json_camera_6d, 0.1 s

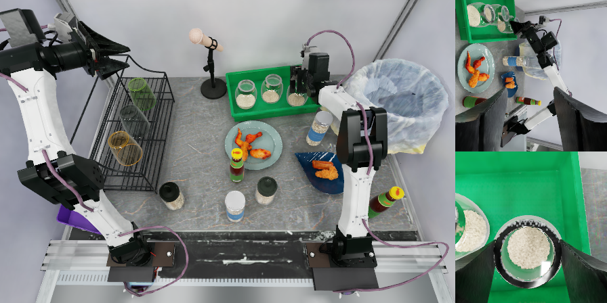R 289 -270 1015, -4 -47 88, 100 -9 -1, 66. L -270 -245 657, 69 -43 57, 37 -47 -80, 48. Camera 860, -3 -50 -87
{"right": {"position": [0.289, -0.270, 1.015], "rotation": [-0.080, -0.878, -0.472, 0.996, -0.087, -0.007], "gripper": 0.066}, "left": {"position": [-0.270, -0.245, 0.657], "rotation": [-0.618, -0.768, 0.168, 0.367, -0.472, -0.802], "gripper": 0.048}}

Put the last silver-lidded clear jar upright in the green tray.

{"right": {"position": [0.287, -0.278, 1.015], "rotation": [-0.075, -0.852, -0.517, 0.995, -0.095, 0.011], "gripper": 0.026}, "left": {"position": [-0.270, -0.245, 0.656], "rotation": [-0.619, -0.768, 0.168, 0.367, -0.471, -0.802], "gripper": 0.048}}
